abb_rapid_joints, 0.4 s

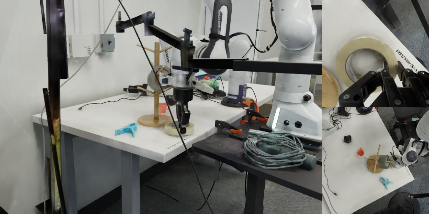R joints 19 17 13 -157 -24 173 0, 296 232 28, -1 0 -100, -83 56 1, 21. Camera -438 1035 391, 71 -66 -25, -68 -73 1
MoveAbsJ [18.9,16.7,13.4,-156.8,-23.9,172.5,-0.3], vmax, fine, tool0;
g_MoveTo 21.0;

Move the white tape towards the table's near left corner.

MoveAbsJ [22.1,17.4,10.6,-157.2,-25.5,174.6,2.1], vmax, fine, tool0;
g_MoveTo 0.4;
